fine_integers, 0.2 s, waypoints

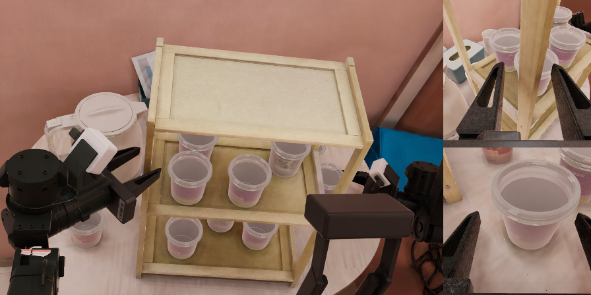R 411 -246 33, 54 81 -24, 83 -56 0, 89. L 250 176 331, 60 -79 -13, -80 -60 -1, 45. Camera -250 218 954, 64 -19 -75, -14 -98 13
41083,-24625,3328,-18519,-9805,-14534,8928,25007,17645,33090,17895,-9054,15815,4535

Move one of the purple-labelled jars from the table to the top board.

41731,-23352,3139,-18501,-9891,-14582,8656,25330,17075,32957,17882,-9060,15833,3991
